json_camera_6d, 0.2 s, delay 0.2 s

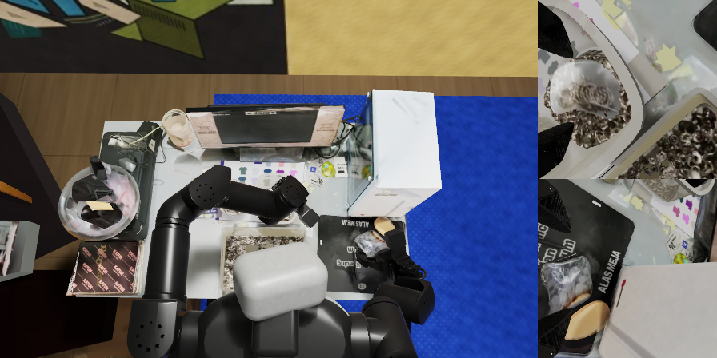R 341 214 1274, -17 -25 95, 95 -28 9, 92. L 23 74 1377, -16 16 97, -71 67 -23, 81. Camera 1381, 0 -32 -95
{"right": {"position": [0.341, 0.214, 1.274], "rotation": [-0.247, -0.927, -0.284, 0.954, -0.283, 0.095], "gripper": 0.092}, "left": {"position": [0.023, 0.074, 1.377], "rotation": [0.689, 0.724, -0.004, -0.706, 0.671, -0.229], "gripper": 0.081}}

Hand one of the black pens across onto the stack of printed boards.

{"right": {"position": [0.341, 0.214, 1.274], "rotation": [-0.247, -0.927, -0.284, 0.954, -0.283, 0.095], "gripper": 0.092}, "left": {"position": [0.017, 0.060, 1.305], "rotation": [0.691, 0.722, -0.004, -0.704, 0.673, -0.226], "gripper": 0.080}}
